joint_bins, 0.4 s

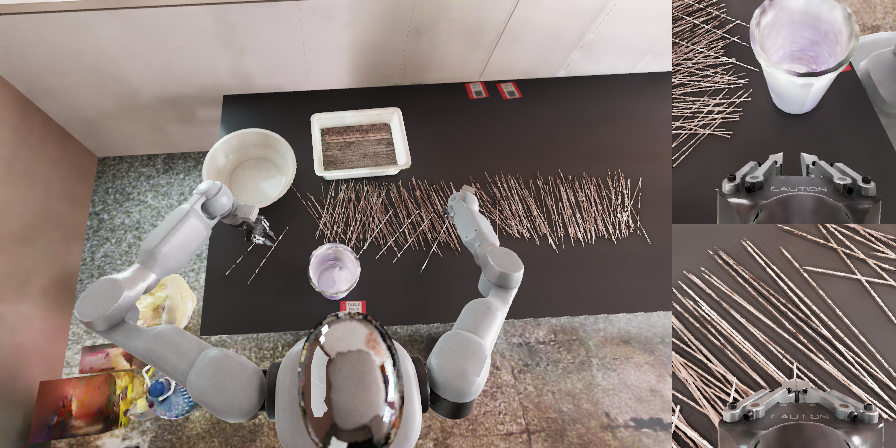R joints -3 53 -55 34 123 -35 30, 590 -486 20, 20 -16 -97, -56 -83 2, 1. L joints -23 -30 63 -90 -22 7 74, 433 221 283, -13 -39 -91, -95 31 1, 21. Camera 52 12 1389, 37 -1 -93, -4 -100 -1

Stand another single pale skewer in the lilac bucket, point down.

131 117 131 147 134 128 141 0 128 128 128 128 128 128 128 49
